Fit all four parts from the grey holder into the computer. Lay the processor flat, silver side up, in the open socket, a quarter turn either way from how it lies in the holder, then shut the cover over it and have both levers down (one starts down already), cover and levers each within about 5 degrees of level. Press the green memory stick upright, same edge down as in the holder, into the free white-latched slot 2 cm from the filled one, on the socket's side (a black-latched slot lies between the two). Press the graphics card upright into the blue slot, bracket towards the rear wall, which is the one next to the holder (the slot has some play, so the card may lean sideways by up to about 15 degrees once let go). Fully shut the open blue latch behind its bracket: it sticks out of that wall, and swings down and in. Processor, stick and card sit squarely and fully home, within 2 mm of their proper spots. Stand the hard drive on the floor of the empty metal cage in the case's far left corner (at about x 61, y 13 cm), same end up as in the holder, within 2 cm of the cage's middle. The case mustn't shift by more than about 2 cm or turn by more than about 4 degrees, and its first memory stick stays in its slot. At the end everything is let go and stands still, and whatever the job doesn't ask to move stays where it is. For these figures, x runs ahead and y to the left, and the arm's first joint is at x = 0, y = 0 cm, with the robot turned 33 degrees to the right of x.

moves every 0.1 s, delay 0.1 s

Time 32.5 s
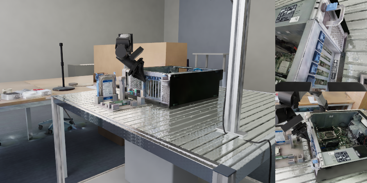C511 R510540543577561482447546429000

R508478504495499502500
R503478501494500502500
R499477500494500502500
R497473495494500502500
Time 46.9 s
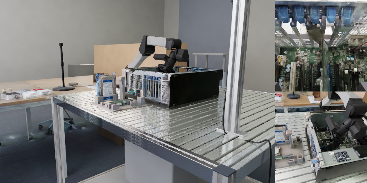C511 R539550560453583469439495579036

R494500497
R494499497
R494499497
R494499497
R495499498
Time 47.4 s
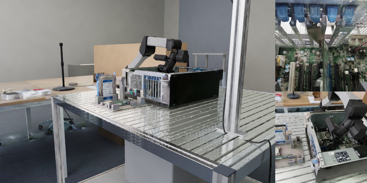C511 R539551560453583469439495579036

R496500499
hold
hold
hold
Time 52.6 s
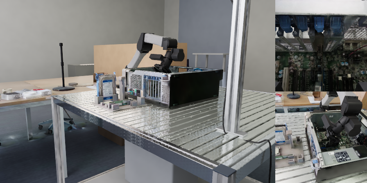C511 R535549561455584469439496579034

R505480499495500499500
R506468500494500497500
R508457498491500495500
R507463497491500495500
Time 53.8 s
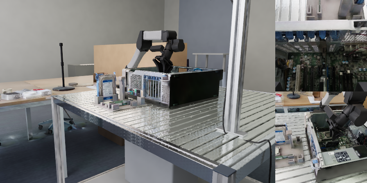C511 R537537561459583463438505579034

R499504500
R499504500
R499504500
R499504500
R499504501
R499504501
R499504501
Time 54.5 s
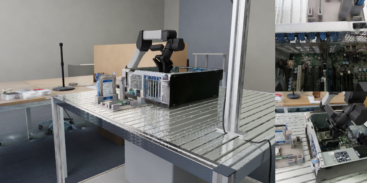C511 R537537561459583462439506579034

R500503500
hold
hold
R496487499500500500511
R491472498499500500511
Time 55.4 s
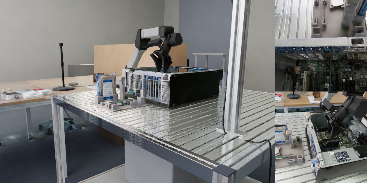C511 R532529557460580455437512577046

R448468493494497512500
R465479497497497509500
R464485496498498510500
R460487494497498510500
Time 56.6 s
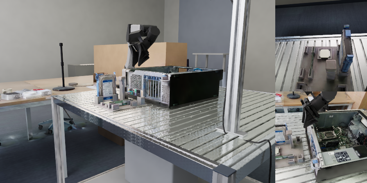C511 R497519547443559443435509575046

R453491497498502512500
R460492501500502510500
R459493502500502511500
R459493499499502511500
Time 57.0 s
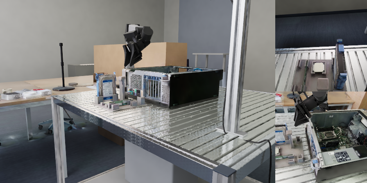C511 R485519544436551442436507577046

R456494500499502512500
R462495503501503510500
R467498505503502509500
R474499502502501507500
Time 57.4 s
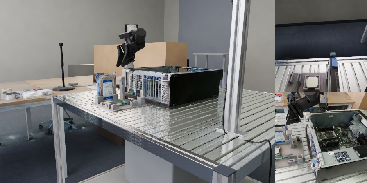C511 R475520542431543442438505578046

R475500501502501506500
R477500502502502506500
R480499502502502505500
R483501502502501504500
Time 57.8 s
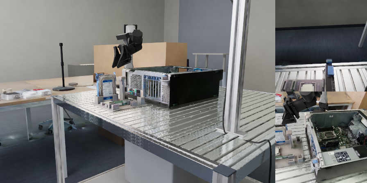C511 R469521540428539442438503579046

R484502502502501504500
R484503502502501503500
R485503502502502503500
R485503502502502503500
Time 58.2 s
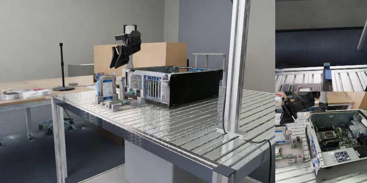C511 R466521540427537443439502579046

R488503502502501503500
R490504503503501502500
R492504503504501502500
R493503503503501501500
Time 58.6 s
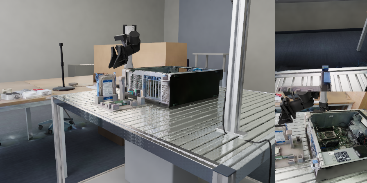C511 R464521540426535443439502580046

R493502503503501501500
R493503502503501501500
R494502502
R496501500
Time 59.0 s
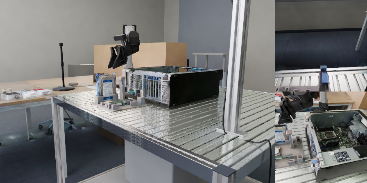C511 R463522540425536444440501580046

hold
hold
hold
hold
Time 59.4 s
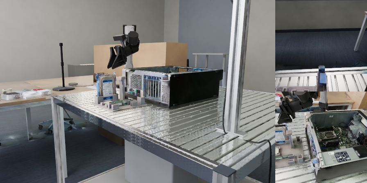C511 R462522541425536444440499580046

R496503496497499504500
R492505493494499508500
R487514496495499512500
R484522501499500515500
R486527503502500514500
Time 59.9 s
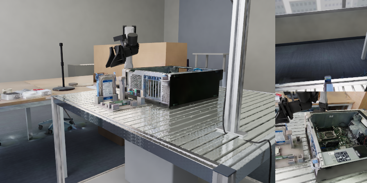C511 R460520536424521439439509579046

R489532506506500512500
R492531506507500509500
R495523505506500506500
R497519505505500504500
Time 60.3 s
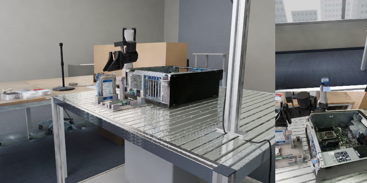C511 R457526535422512438438504579046

R499516504504500502500
R499518504504500501500
R500518504503500501500
R500519504
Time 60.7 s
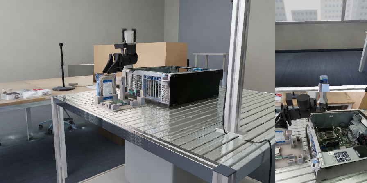C511 R457528535422511438438501579046

R500519504
R500516504
R500513504
R500510504
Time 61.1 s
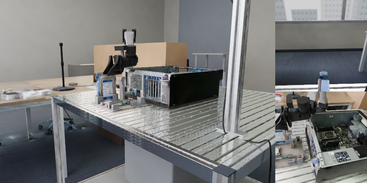C511 R456531535422511438438500578046

R500510504
R500510504
R500508503
R500505501
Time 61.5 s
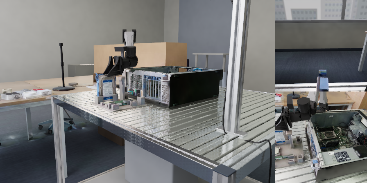C511 R456532536422512439438499579046

hold
hold
hold
R500500500500500500460
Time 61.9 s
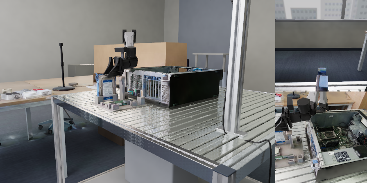C511 R456533536422512439438499579046

R500500500500500500460
R500500500500500500470
R500500501500500500481
R500500501500500500482
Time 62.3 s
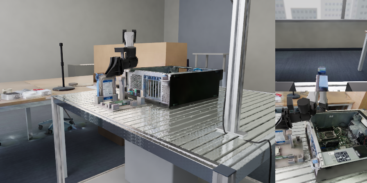C511 R456533536422512439438499579019

R500500501501500500481
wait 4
R500494500500500500490
R500489499499500500490
R500489499
R500489499
R500489499
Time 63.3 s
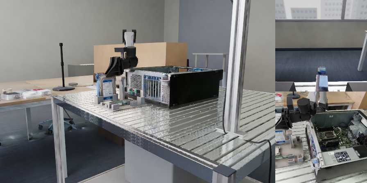C511 R456533536422512439438499579019

R500489499
R500489499
R500489499
R500490499
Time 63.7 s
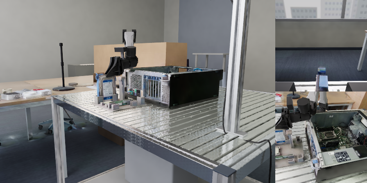C511 R456533536422513439438499579019

R500490498
R500490498
R500491498
R500491498
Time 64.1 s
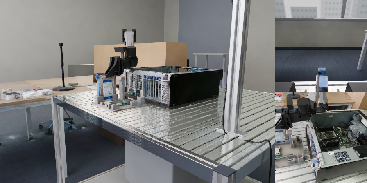C511 R456533537422513439438498579019

R500491498
R500491499
R500492499
R500492499
R500492498
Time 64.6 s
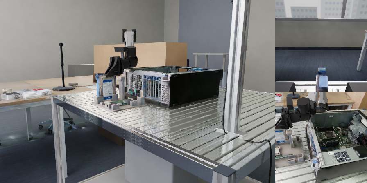C511 R456533537422513439438497578019

R500492498
R500492498
R500493498497501499490
R500494498
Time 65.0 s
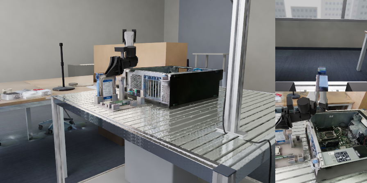C511 R456532537422513439438497578019

R500496499
R500497499
hold
hold
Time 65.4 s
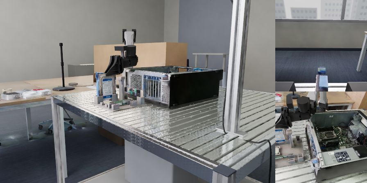C511 R456531536422512439438498579019

hold
hold
hold
hold
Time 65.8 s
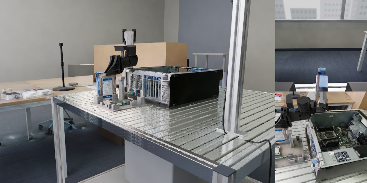C511 R456531536422512439439499579019

hold
R503488499
R504475497500499500490
R505461497499498500490
R505451497497497500490
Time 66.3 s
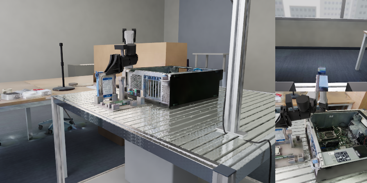C511 R456528536421514440439496579019

R509442500498492502490
R514438502500487503490
R523439503503480505490
R529440501504475507490
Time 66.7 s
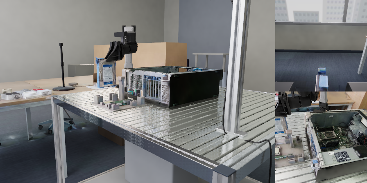C511 R457510538424513436435498576019

R539450497504471507490
R546459493505469507490
R552472489505468506490
R554480486504468505490
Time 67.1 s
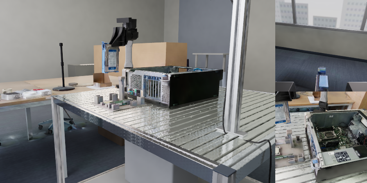C511 R465491540440511420420494559019

R544489487503475504490
R544491488502475504490
R547490489502474504490
R541490491502478504490
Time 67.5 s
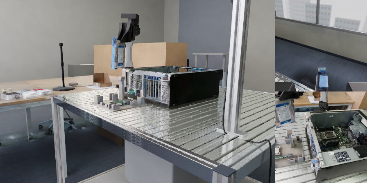C511 R477487537460513409408491539019

R546486491500476503490
R549485492499475503490
R542489493499478503490
R546491494499476503490
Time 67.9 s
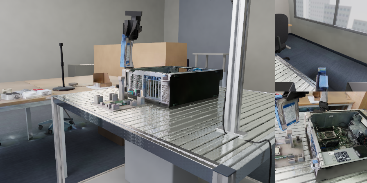C511 R487484535478513403403491521019

R550492494499474503490
R544493495499478503490
R549492495499476503490
R553495495500474503490
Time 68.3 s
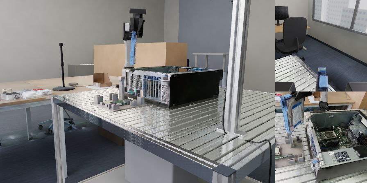C511 R497480535496512401400492503019

R545499494500478504490
R549502494500476504490
R553508493501474504490
R546513492502478504490
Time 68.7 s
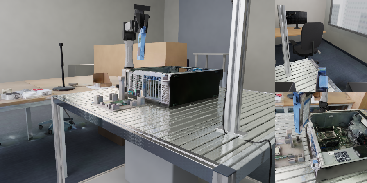C511 R508474535514509401401492485019

R551516493502476504490
R555518494502474504490
R547518494502477504490
R551517496502475504490
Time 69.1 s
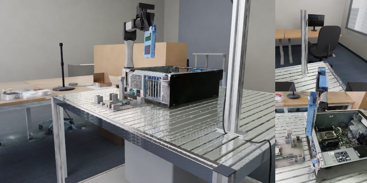C511 R519473536532508406406492467019

R554515499502473504490
R547515498501477504490
R551515501501475503490
R554516503501473503490
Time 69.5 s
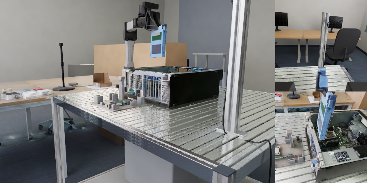C511 R530472537550508414414492450019

R545518501501478504490
R548519504501476504490
R552520506500473504490
R543519503500478503490
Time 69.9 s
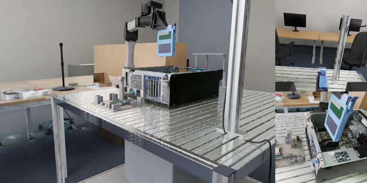C511 R540471539565507424425492435019

R547520508500476503490
R550520510500473503490
R542519507500477503490
R544521511500475503490
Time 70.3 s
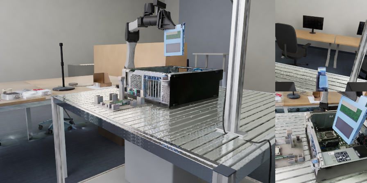C511 R551470541578506438439491422019

R547523514500473503490
R552523517499470502490
R556525521499468502490
R555528524500467502490
